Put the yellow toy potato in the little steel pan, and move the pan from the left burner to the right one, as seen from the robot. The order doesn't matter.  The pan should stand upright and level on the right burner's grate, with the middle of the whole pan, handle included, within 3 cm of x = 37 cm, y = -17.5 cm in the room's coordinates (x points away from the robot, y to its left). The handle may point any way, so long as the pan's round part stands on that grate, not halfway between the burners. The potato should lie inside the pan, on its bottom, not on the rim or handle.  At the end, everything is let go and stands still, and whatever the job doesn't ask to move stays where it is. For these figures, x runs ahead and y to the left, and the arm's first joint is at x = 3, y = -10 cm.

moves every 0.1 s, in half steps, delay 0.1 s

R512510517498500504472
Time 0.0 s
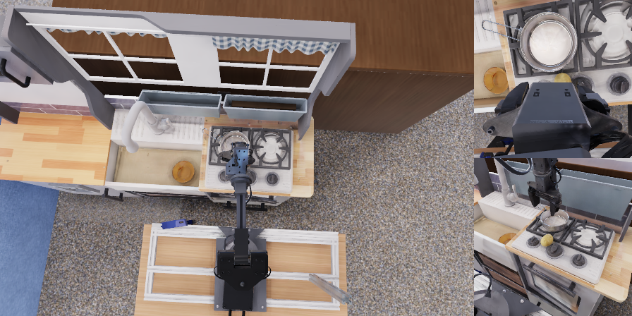C577 R502731301493599515402491517056

R526520533496502504473
R539538551492504507485
R549548563492504512500
R544552551490506511500
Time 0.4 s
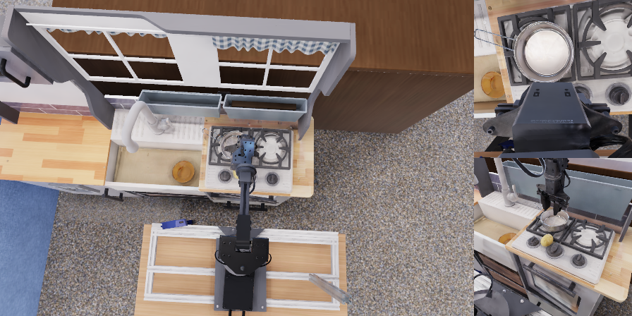C577 R505736307489599510402488517029

R536550536490506511500
R521538521493504510500
R514526512496504507500
R510512507
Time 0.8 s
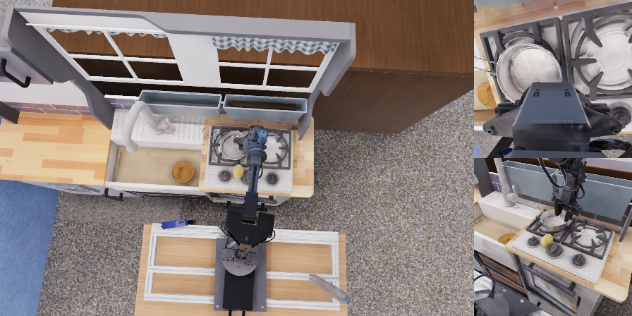C577 R510745313483598504404482521029

R508504506
R508500506
R508498506
R506498505
R506498505
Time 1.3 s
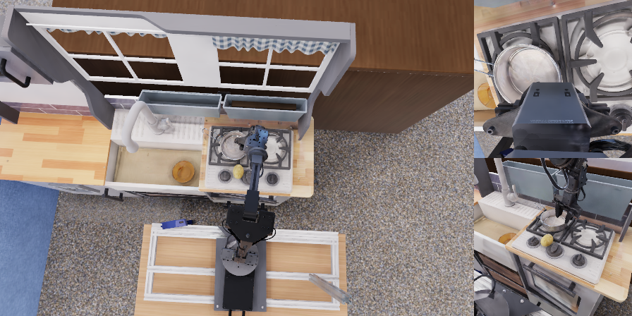C577 R510746313482598504404481521029

R505502503
R504500502
hold
hold
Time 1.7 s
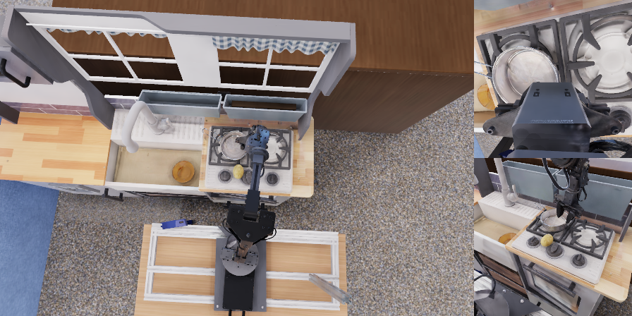C577 R511746313482598504404481521029

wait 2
R502516501
R500532500
R499542497
R499542497
R499534493495500502488
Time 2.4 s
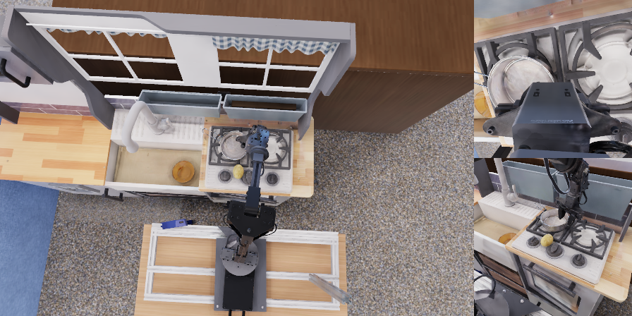C577 R511750316482598508404481521029

R499520493495500502488
R500508496497500501477
R502504496500500500482
R500502496498500499494
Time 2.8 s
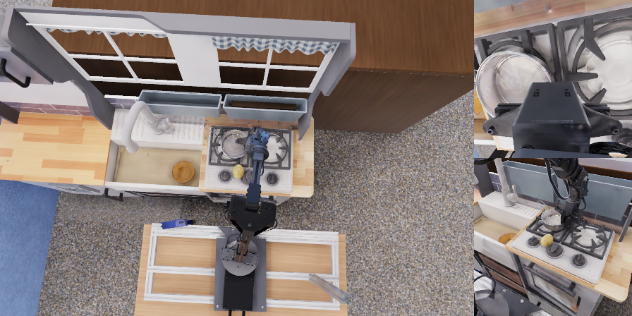C577 R511754315481598506404480520007

R500502496498500499494
R500502496498502499494
R503490495
R504478496
R504464497
R505454498
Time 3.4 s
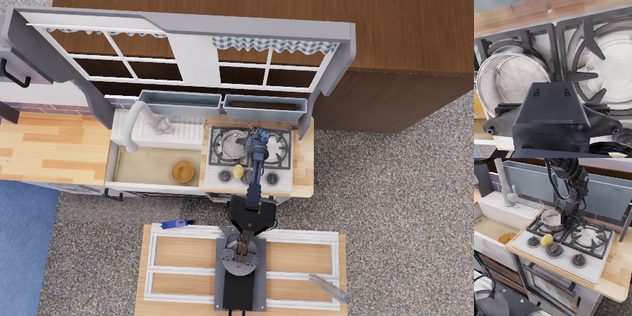C577 R511753314480598505404480520007

R504466500
R504480502
R502488501
R502492501
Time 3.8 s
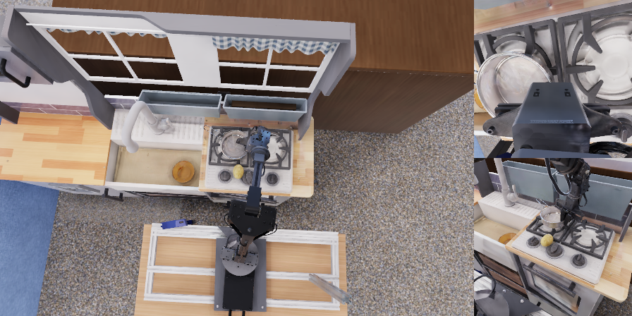C577 R511750314480598504404480520007

R503490499
R503490499
R502492501
R502496501
hold
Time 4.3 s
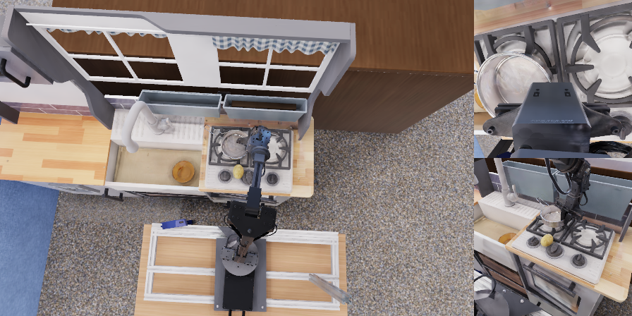C577 R512749314480598504404480521007

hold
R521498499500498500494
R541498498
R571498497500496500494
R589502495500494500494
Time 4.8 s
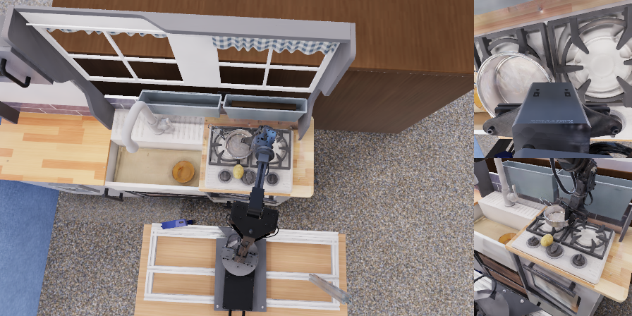C577 R517747314480598504404480520007

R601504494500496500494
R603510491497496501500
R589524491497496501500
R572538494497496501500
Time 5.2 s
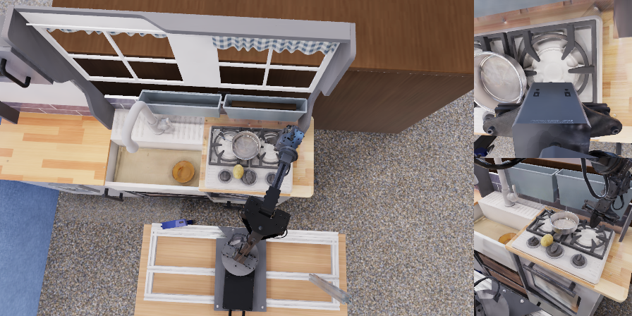C577 R536746313481598506403481516000

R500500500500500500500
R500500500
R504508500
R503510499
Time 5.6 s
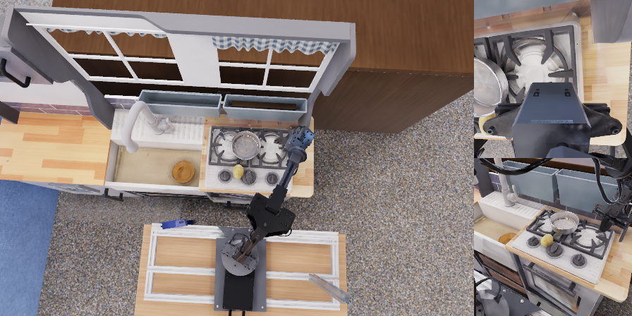C577 R541747314482598507403481516000

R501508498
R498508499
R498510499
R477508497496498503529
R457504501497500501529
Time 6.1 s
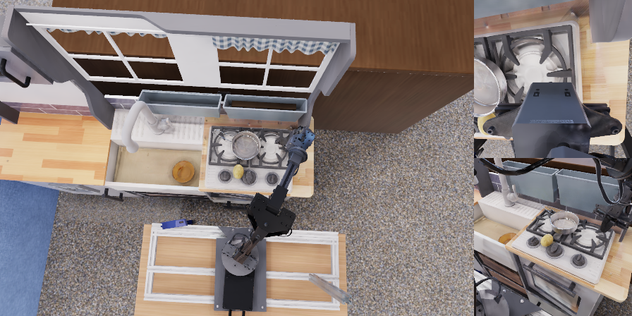C577 R542747314482598507403481516004

R432496506499500502519
R407496507499500502500
R414492511500500500500
R428492509502500501500
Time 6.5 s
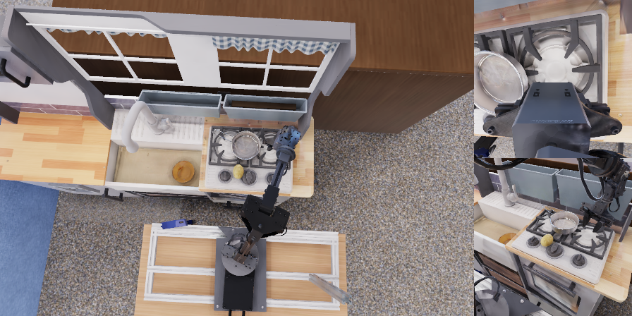C577 R530747313481598503403481518028

R450498506502502501500
R467500504
R480498504
R489498504
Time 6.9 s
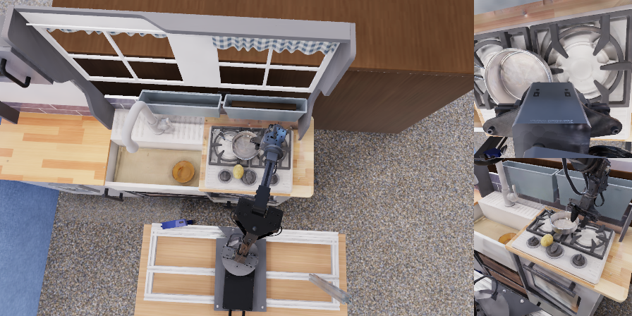C577 R522747314481598502403481518028

R494498504
R493498505
R491498504
R494498504
R495498502
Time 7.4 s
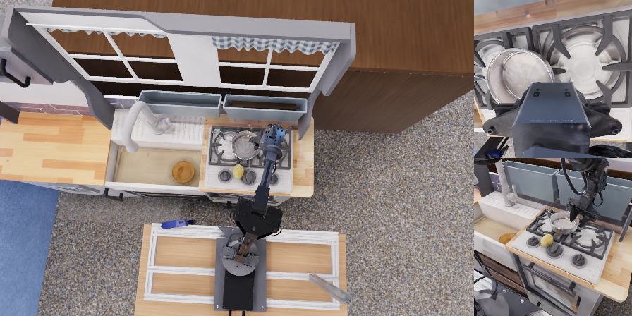C577 R521747314481598503404481518028

hold
hold
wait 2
R498516499
R496530498500502500500
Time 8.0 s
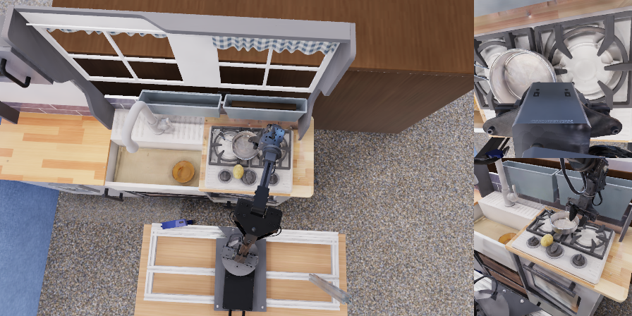C577 R521747314481598504404481518028

R492542494
R493542492
R495534493496500503489
R497522496496498503489
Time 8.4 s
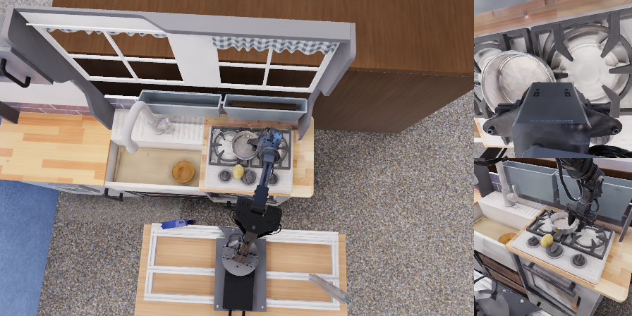C577 R520752314482598506404481520026

R499512497497498501477
R501508498498498499482
R499506497498498499494
R501506498498498499494
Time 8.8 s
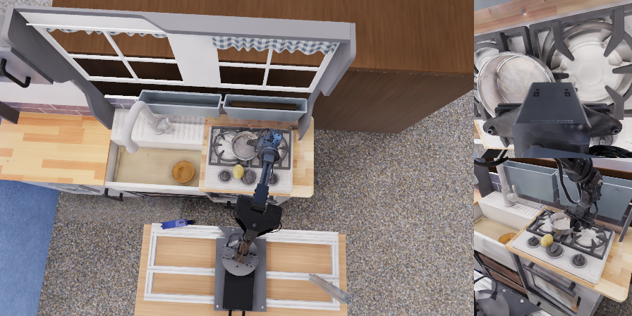C577 R520754314481598506404480521007

R501506498498498499494
R501494498
R503480499
R505466498
R506456496
R507468499
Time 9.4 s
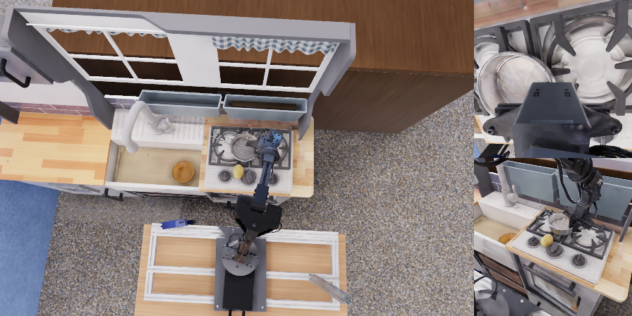C577 R519753312479598502404479521007

R507478504
R506488501
R504490500
R504490500
R505490498
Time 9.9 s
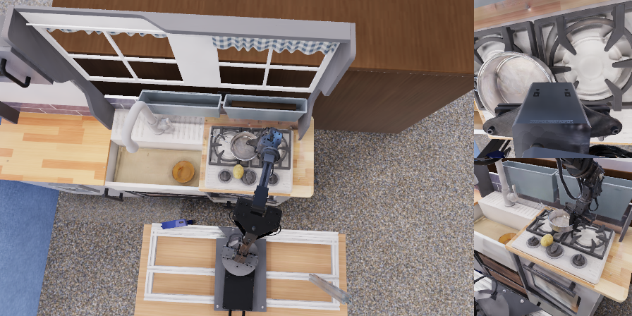C577 R519750313480598503404480520007

R504492500
R504496502
hold
hold
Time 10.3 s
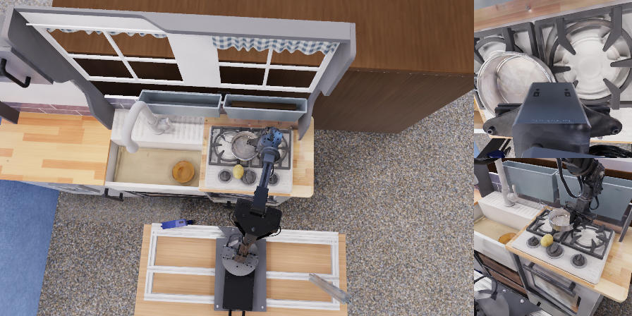C577 R520749313480598503404480520007

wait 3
R521498497500498500494
R544498497502496501494
R575498497502494501494
R596500492500494500494
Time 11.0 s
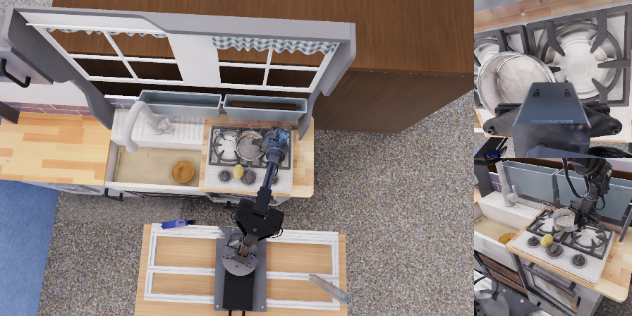C577 R525747313480598504404480518007

R593516493500496500494
R580534491497496501494
R547544495497494501494
R521548497499494502494
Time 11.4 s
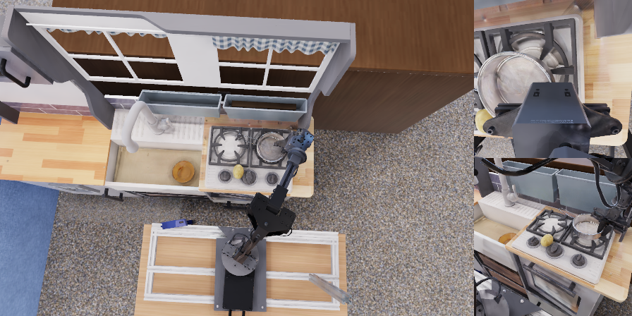C577 R542750312481598504403480515007

R507536499
R500522500
R500512500500498500516
R499512502500498500516
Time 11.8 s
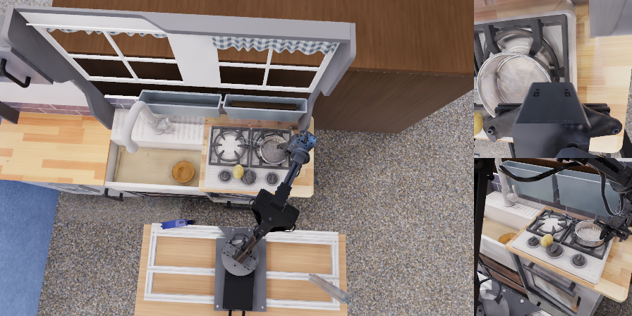C577 R544754311480598503403480513008

R500510500500498500511
R500510500
R500512500
R500510500
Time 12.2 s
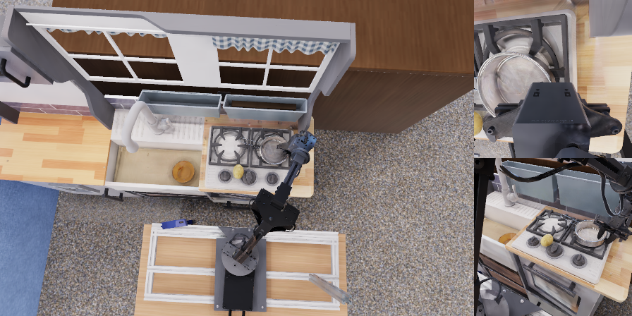C577 R544754311480598503403480513021

R499506502
R499504502
hold
hold
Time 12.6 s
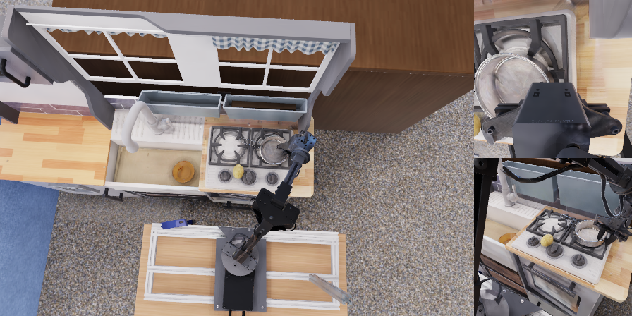C577 R544755311480598502403480512021

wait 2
R502470501
R507442499
R478428487499484493500
R449422477501470485500
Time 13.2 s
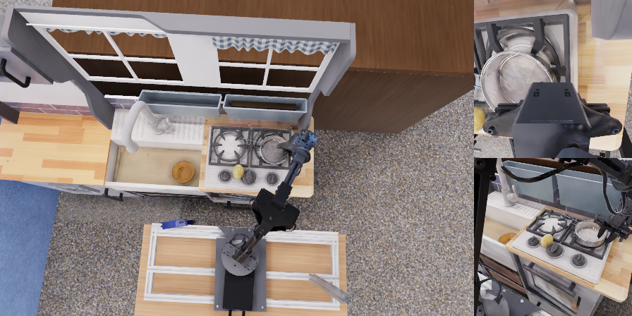C577 R544751311480598501403480511021

R409452468499452479534
R377490459495440478534
R367502458495436478520
R370500460496436476500
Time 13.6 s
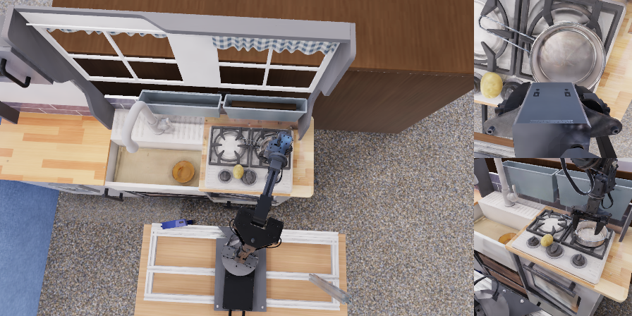C577 R527744304495600495402494479053

R380500463498436477500
R390500465498436477500
R419512473498438477500
R441524480498438477500
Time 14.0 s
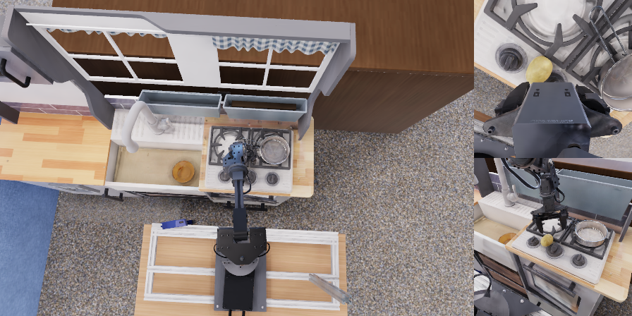C577 R507746297515599494422508438054

R469524487497446479500
R488520492497456483500
R497510496498476490500
R495504497499492497500
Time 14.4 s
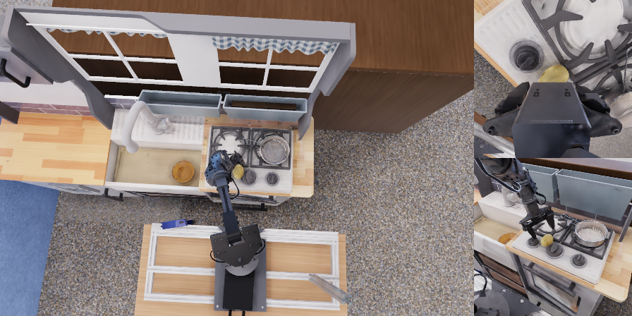C577 R502749295529596501447517417054

R496500498
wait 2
R505518498
R512538499
R517546497
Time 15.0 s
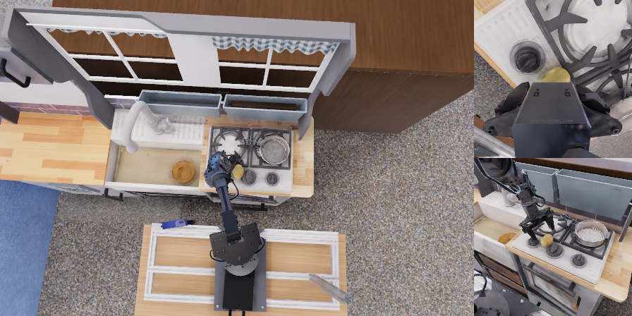C577 R502751295529596503450518415054

R521546497
R519532498
R513518496498506499500
R507512495498506499470
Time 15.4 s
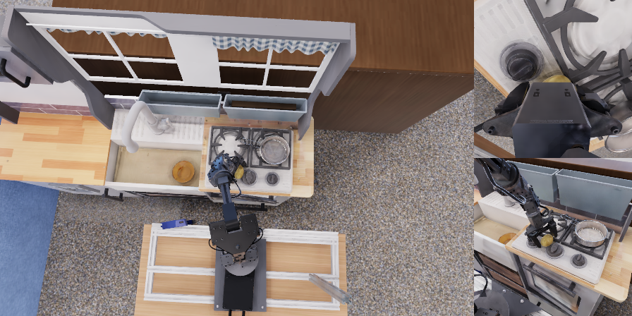C577 R504758295529596503452518414054

R504506497498504499470
R501502498498504499482
R501502498500502500483
R503502499500502500484
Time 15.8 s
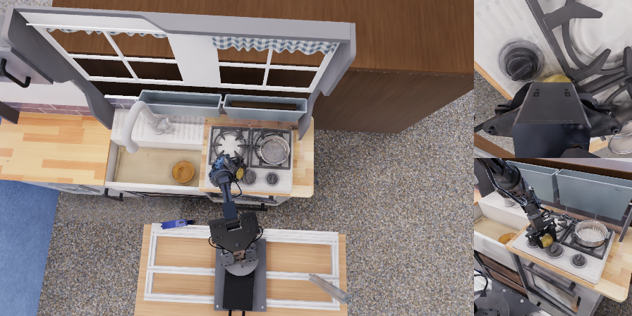C577 R505759295529596503452517414042

R501502498498504499484
R501488498
R503474499
R505450503
R511430505
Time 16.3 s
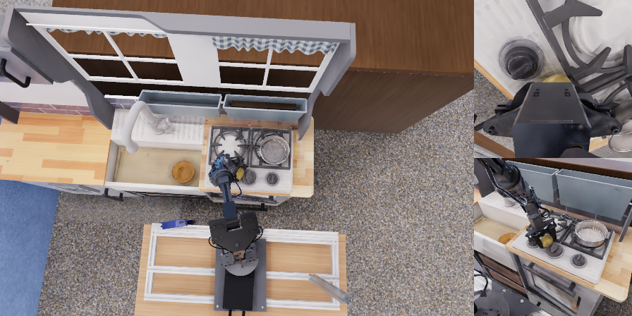C577 R505758294531595500451516414042

R513430513
R517438515505502503490
R512464508
R504482504
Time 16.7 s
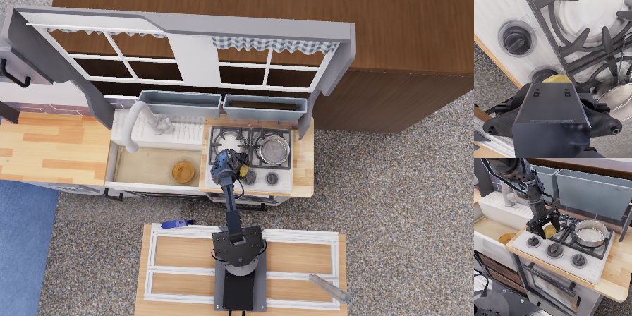C577 R508747295531595500451516414042

R500492500
R500492500
R500492500
R502494501
